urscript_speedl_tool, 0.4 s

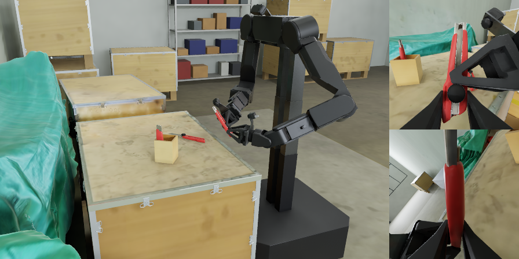R 138 503 1431, -26 19 -95, -69 65 32, 18. L 158 523 1416, -90 -8 42, 42 0 91, 31. Base. Camera 628, 0 34 94, 100 0 0

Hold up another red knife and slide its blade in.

speedl(in_tool([0.021, -0.007, -0.013, -0.01, -0.06, 0.01]), a=5) # right
rq_move(198) # right
speedl(in_tool([0.003, 0.001, -0.001, 0.00, 0.00, 0.00]), a=5) # left
rq_move(217) # left
set_base([0.000, 0.000, 0.000])
